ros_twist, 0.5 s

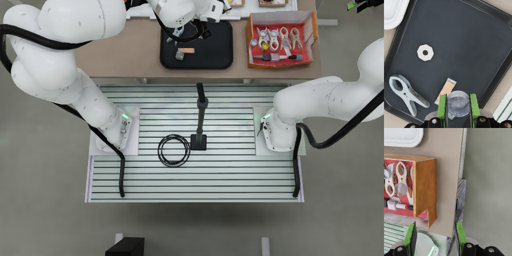R 366 -620 235, 0 38 -93, 3 -93 -38, 51. L 302 -21 161, 12 -11 -99, -86 -50 -5, 30. Camera -315 8 1108, 22 1 -98, 1 -100 -1

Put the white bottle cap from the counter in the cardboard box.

right_twist: {linear: {x: 0.000, y: 0.000, z: 0.000}, angular: {x: 0.00, y: 0.00, z: 0.00}}
right_gripper: {position: 0.051}
left_twist: {linear: {x: 0.002, y: -0.150, z: -0.001}, angular: {x: -0.07, y: -0.06, z: 0.00}}
left_gripper: {position: 0.000}
